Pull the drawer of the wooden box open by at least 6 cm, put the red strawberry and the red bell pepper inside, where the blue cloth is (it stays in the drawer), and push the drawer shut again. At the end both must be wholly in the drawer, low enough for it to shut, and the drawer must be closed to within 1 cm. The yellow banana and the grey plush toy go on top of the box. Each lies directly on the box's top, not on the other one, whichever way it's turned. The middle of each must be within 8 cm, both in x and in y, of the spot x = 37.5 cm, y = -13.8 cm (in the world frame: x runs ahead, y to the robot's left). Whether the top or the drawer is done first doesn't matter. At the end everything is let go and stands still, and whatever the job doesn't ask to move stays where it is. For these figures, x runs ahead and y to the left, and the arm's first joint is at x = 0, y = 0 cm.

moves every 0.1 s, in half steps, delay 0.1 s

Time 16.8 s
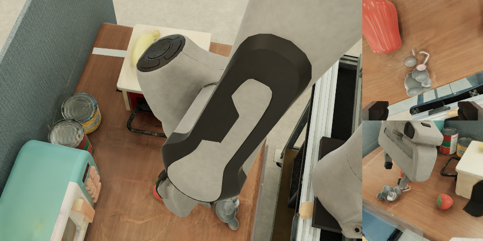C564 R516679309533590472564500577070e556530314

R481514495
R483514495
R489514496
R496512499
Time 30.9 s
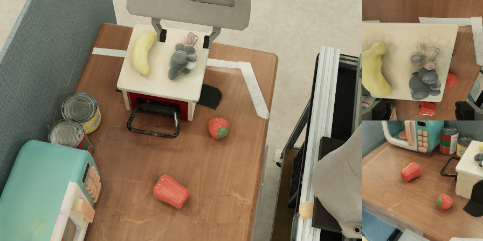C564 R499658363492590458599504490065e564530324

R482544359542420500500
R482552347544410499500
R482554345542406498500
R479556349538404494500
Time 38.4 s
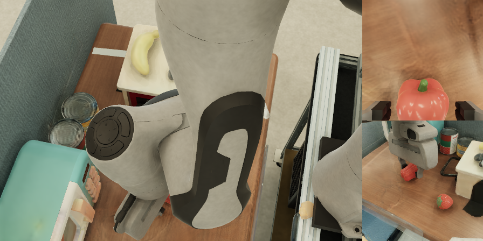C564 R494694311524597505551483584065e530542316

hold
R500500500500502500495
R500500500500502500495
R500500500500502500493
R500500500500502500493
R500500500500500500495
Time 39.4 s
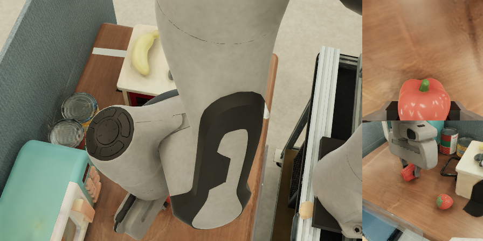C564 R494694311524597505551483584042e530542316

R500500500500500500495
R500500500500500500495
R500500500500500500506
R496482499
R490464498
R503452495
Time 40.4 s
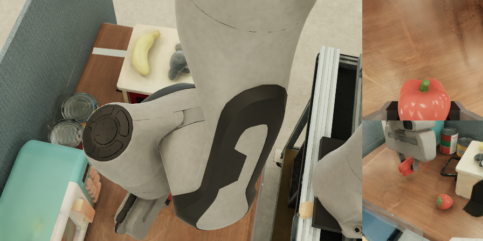C564 R498687310525596508548480585042e538537315

R575528488504490497500
R539536492502494502500
R514542496
R500538498
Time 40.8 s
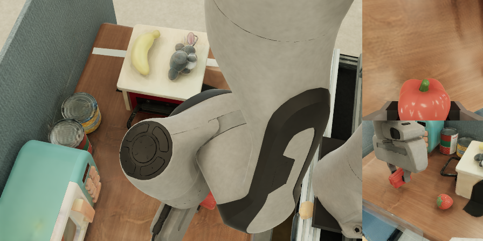C564 R508689309526596513545476586042e540536313

R493534497
R493530497
R491526497
R490522498
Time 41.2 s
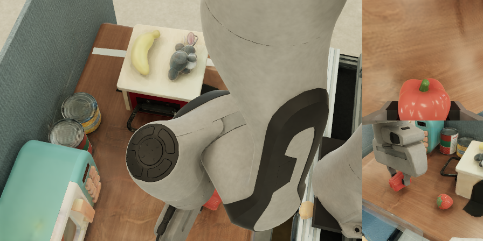C564 R509691309526596512545477586042e538537313

R489522496
R490520498
R491518497
R494512499
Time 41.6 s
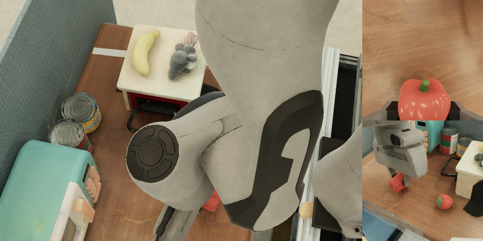C564 R508693308526596512544477587042e536538313

R496506499
hold
R500496500
R500496500
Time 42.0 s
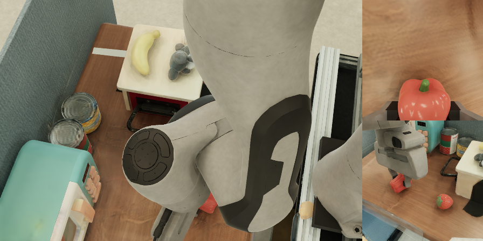C564 R507694308526596512544477587042e534539313

R502496500
R502496500
R502496500500500500516
R502496500500500500516
R502496500500500500512
R502496500
R502496500
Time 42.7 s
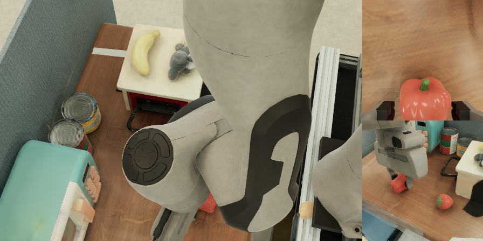C564 R507694308526596512544478587058e534539313

R502496500
R502496500
R502496500
R502496500
R502496500
R502496500
R502496502
R502496502
R502496502
R502496502
R502496502
R502498502
R502498502
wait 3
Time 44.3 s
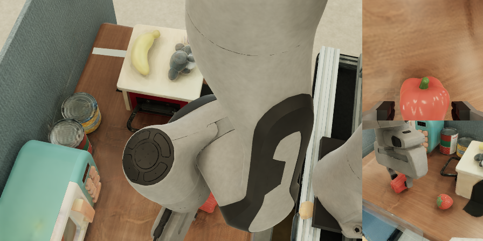C564 R508693308526596512544477587058e535538313

hold
R496478499
R489458496
R479428495500498500500
R473406498502494502500
R461392536513482504500
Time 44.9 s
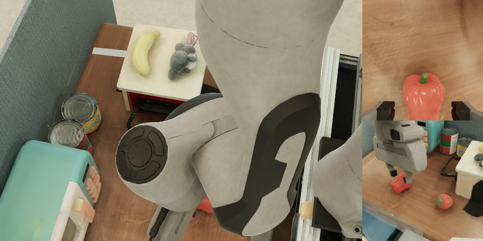C564 R506687308528595512544476586058e542535313

R453388574523470507500
R439412606533460507500
R426438627542454508500
R414486614541458506500
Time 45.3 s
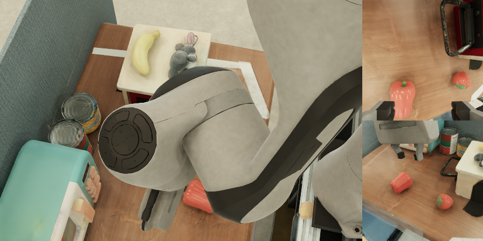C564 R499672320520593531529464588058e555530313

R405528592539466504500
R414572558529476502500
R422608534520484501500
R446622529510492497500
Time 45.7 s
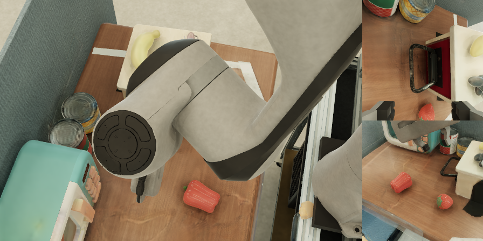C564 R490672332510586551519449584058e551532315

R464624530503496495500
R474606528
R480586525
R480560515
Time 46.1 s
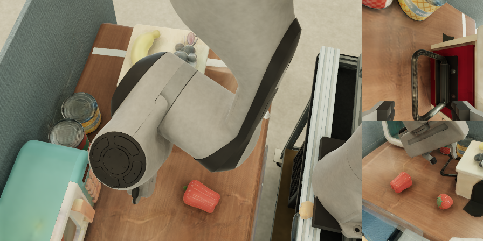C564 R488684337512584553517446582058e537538318

R481542507
R480532501
R482528499
R484528498
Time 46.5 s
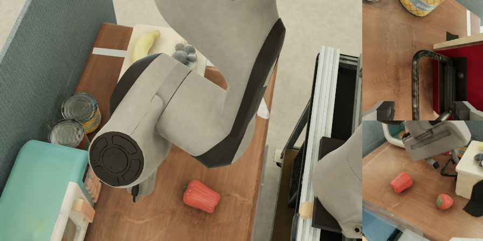C564 R488686337512584553517446582058e533540319

R484528498
R488526500
R492524501
R496518499
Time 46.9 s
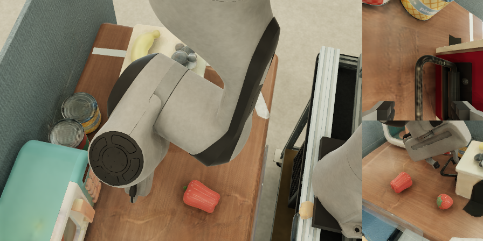C564 R486689338510585552517447583058e531541320

R498508498
hold
R500494498
R500490500
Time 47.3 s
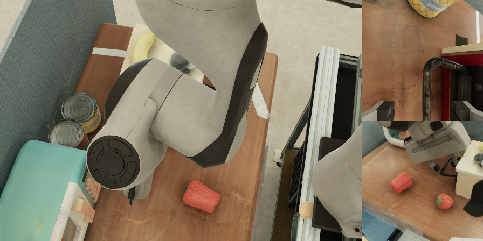C564 R485691337511585552516447583058e529543320

R502490502
R502492502
R502492502
R502492502
R502492502
R502492502
R504492499
R504494499
R506496499
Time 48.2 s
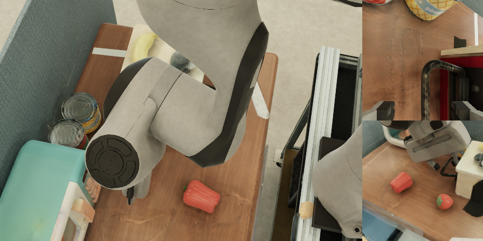C564 R485690337510585552517447583058e529543320

R508498499
R508500499
R506500499
hold
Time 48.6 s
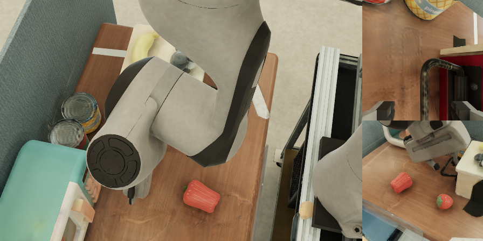C564 R485690337510585552516447583058e529542320

hold
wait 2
R500500500500500500495
R500500500500500500495
R500500500500500500493
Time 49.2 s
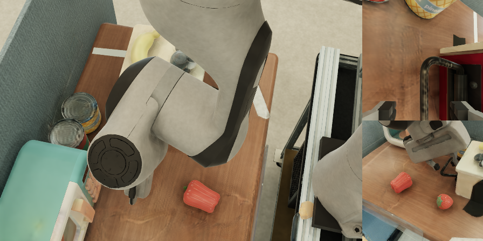C564 R486690337510585552516447583049e530542320

R500500500500500500493
R500500500500500500495
R500500500500500500493
R500500500500500500493
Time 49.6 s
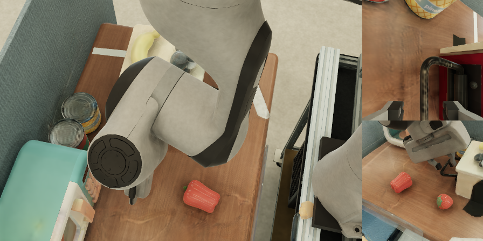C564 R486690337510585552516447583041e530542320

R500500500500500500493
R500500500500500500493
R500500500500500500493
R500500500500500500493
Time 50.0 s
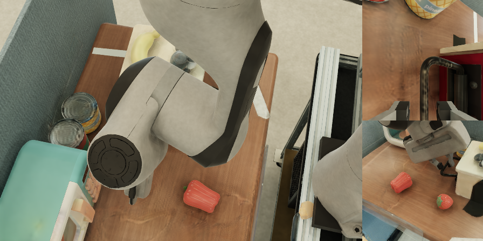C564 R486690337510585552516447583015e530542320

R500500500500500500493
R500500500500500500493
R500500500500500500495
R500500500500500500495
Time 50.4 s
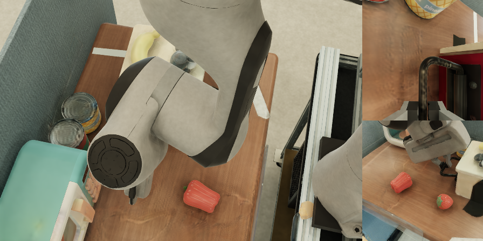C564 R486690337510585552516447583009e530542320

R500500500500500500495
R500500500500500500495
R500500500500500500506
hold
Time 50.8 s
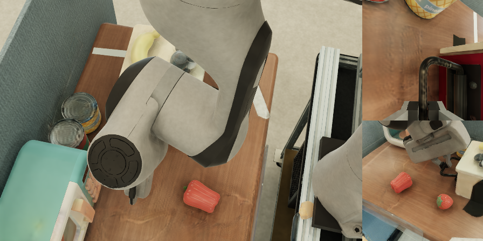C564 R486690337510585552516447583008e530542320

hold
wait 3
R497500482
R493500467
R489500439
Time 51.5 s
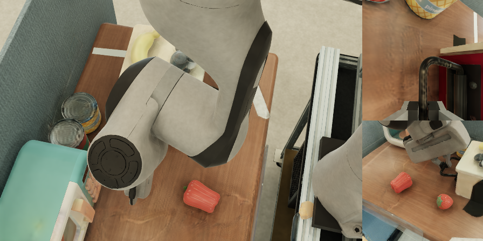C564 R485690336510585552515447583008e530542319

R483500418
R481500404
R480500396
R481502402
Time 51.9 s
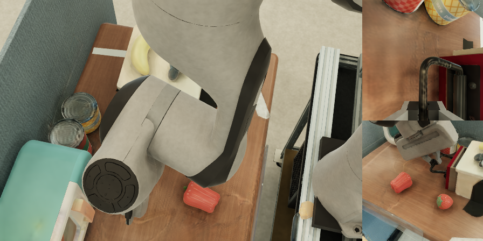C564 R483689325509585552515448584008e529542316

R482504408
R484508425
R489510439499506496500
R492514459499506496500
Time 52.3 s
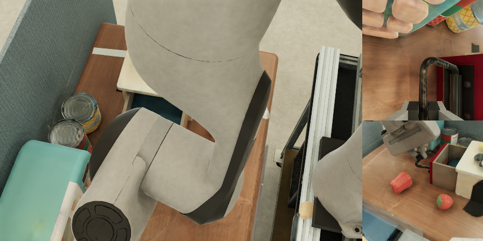C564 R481688315508585552515447584008e529542312

R494516475499506496500
R497516482499506496500
R498518484499506496500
R498518484499506496500
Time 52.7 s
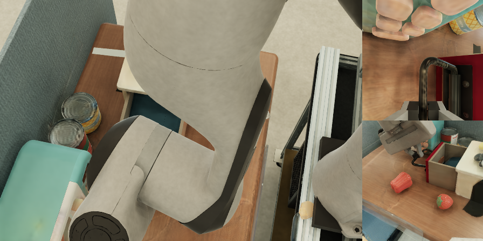C564 R481688313507585552515447584008e529542311

R498518484499506496500
R498518486499506496500
R498516488499504496500
R499514494
R500512498
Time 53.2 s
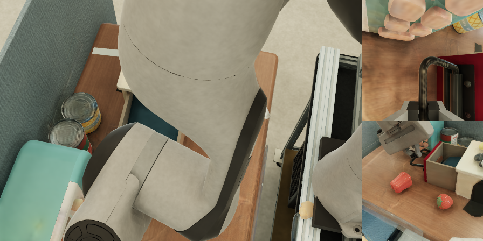C564 R481689312510584553516446583008e528543310

R500508498
R500504498
hold
hold
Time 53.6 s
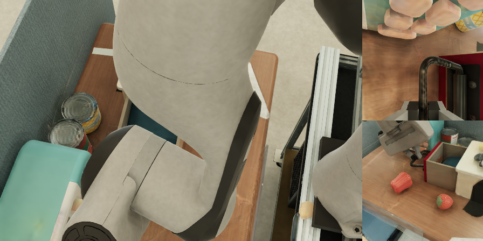C564 R481690312511584553516446583008e527544310

R500500498498500500523
R500500498498500500523
R498500498498498500516
R494498503
R495496505
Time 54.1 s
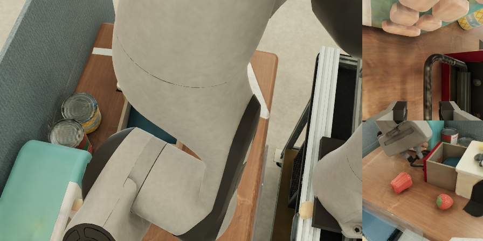C564 R481690310511585552516447583032e526544310

R495494507
R495496507
R497496507
R497496507
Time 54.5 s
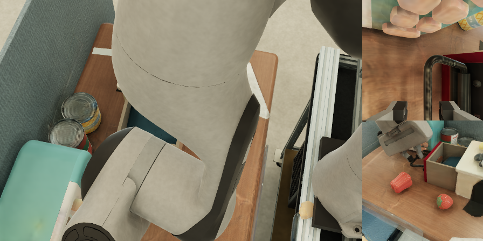C564 R481690311511585552517447583032e526544310

R499496504
R499496504
R500496502
R500496502
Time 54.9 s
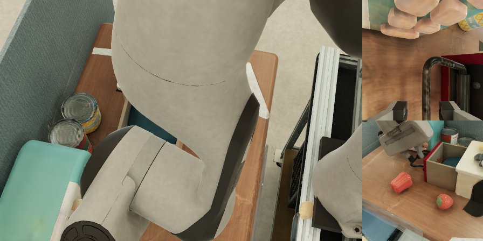C564 R481690311511585552516447583032e526544310

R500496502
R500496502
R500496502
R500496502
R500496502
R500496500
hold
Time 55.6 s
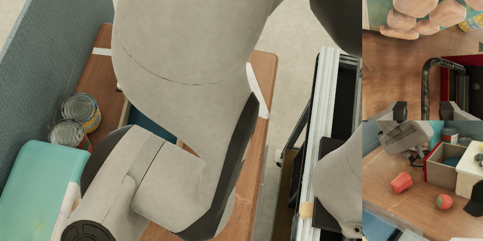C564 R480690311511585552516447583032e526544310

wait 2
R504500499
R504500499
R504500499
R504500499
R504500499
R504500499
hold
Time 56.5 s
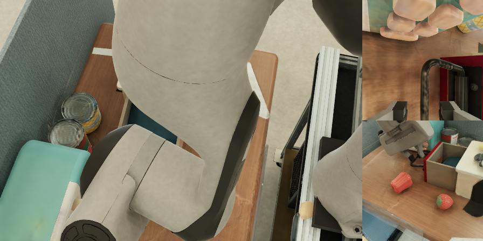C564 R480690311510585552516447583032e527544310

hold
hold
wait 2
R498480488500502502534
R496462476500502500534
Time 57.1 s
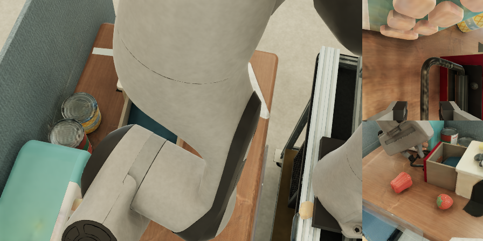C564 R480690311510585552516447583044e528543310

R510446460492510503522
R528434447486520502500
R567440449469534499500
R600448454455544499500
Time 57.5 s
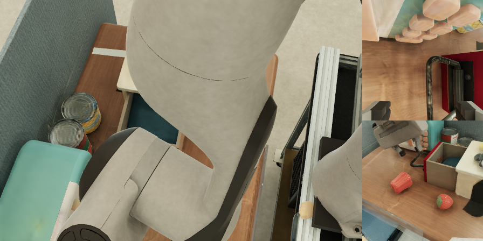C564 R482683304512588546523453585066e535539310

R610462479447544496500
R608472506447540496500
R587480529451530495500
R569486540455524495500
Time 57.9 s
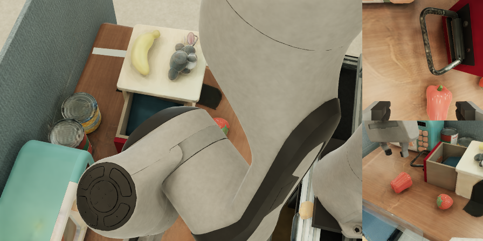C564 R498679302522596517540475588066e547533311

R545496540463516498500
R526502535471510498500
R509504519482506499500
R501504506488506500500
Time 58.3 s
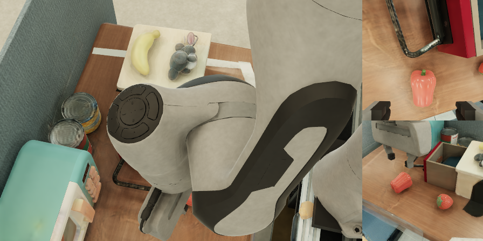C564 R504678309525597501544488589066e554531312

R495502497492504501500
R495502491494504501500
R495502491494504501500
R495502491494504501500
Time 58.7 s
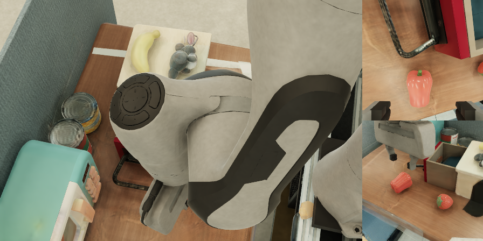C564 R504678309525597500545489589066e554531312

R495502493
R497502492
R497502494
R497502496
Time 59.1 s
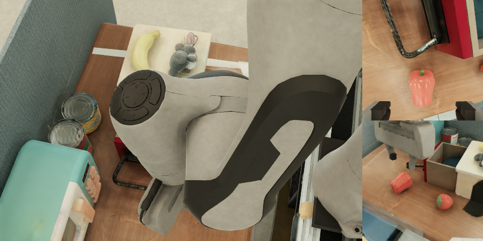C564 R504678309524597498546491588066e554531312

R498502498
hold
hold
hold
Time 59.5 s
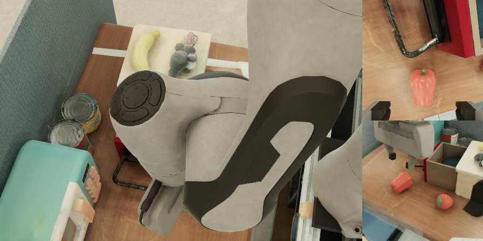C564 R504678308524597497546491588066e554531312

hold
hold
hold
hold
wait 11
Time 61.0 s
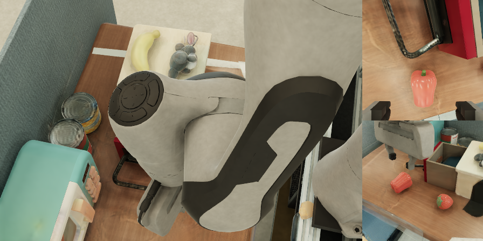C564 R503678308524597497546491588066e552531313

hold
R504516501
R508532501500498500500
R514556502
R521572503
R523574505
R525568502
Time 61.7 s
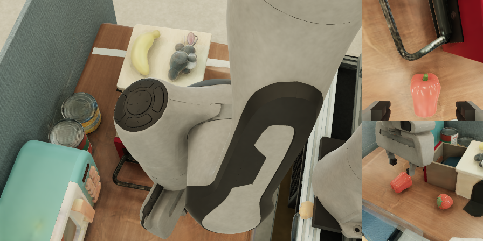C564 R505686309524597496546492589066e544534314

R520556499
R514544496
R505526495
R499512494
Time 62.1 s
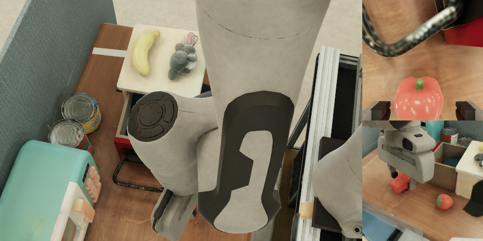C564 R508694309525597496546492589066e535539317

R495502495
R495498497
R495496497
R498496498
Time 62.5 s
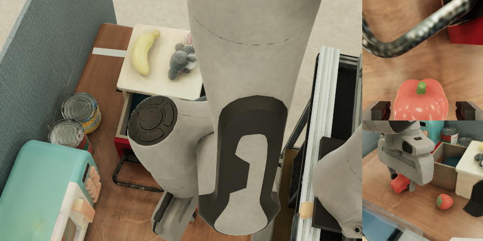C564 R508695309525597496546492589066e533540317

hold
hold
hold
hold
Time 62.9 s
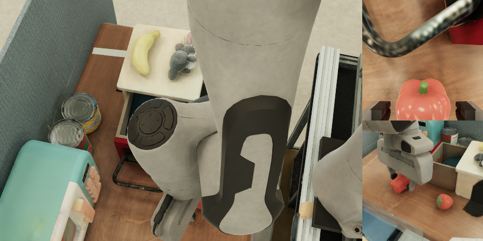C564 R507695308525597497546491589066e533540317

hold
hold
R500498500500498500495
R500498500500498500495
R500498500500498500493
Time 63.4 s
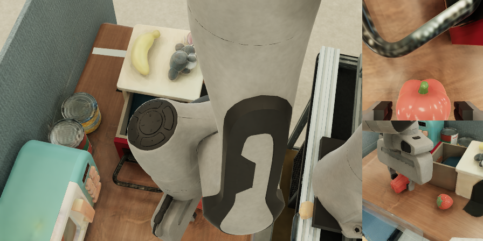C564 R507695308525597497545491589058e533540317

R500498500500500500493
R500498500500500500495
R500498500500500500493
R500498500500500500495
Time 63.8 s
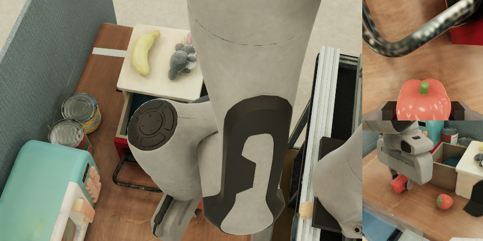C564 R507695308525597497545491589049e533540317

R500498500500500500495
R500498500500500500493
R500498500500500500495
R500498500500500500495
